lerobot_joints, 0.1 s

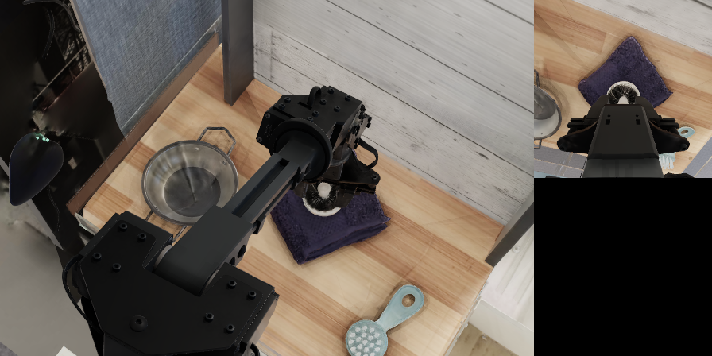R joints 6 22 12 1 56 -16, 346 36 51, 1 0 -100, 33 -94 1, 35. Camera 61 -91 764, 34 23 -91, 57 -82 0
{"j1.pos": 6.4, "j2.pos": 21.8, "j3.pos": 11.5, "j4.pos": 1.4, "j5.pos": 56.3, "j6.pos": -15.7, "grip.pos": 62}

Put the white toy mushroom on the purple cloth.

{"j1.pos": 6.4, "j2.pos": 21.5, "j3.pos": 11.3, "j4.pos": 1.4, "j5.pos": 56.7, "j6.pos": -15.6, "grip.pos": 66}
